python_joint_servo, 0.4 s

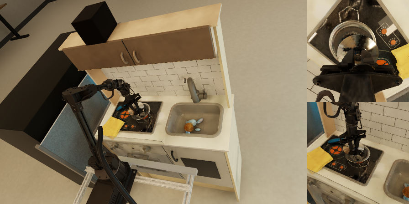R joints 9 24 16 2 48 -40, 329 54 137, 0 0 -100, -74 67 0, 15. Camera -192 -502 840, 55 46 -70, 30 -89 -35
arm.servo_j([0.165, 0.415, 0.278, 0.036, 0.846, -0.703])
arm.gripper.move(0.015)

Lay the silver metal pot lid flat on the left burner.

arm.servo_j([0.386, 0.480, 0.199, 0.038, 0.851, -0.510])
arm.gripper.move(0.000)
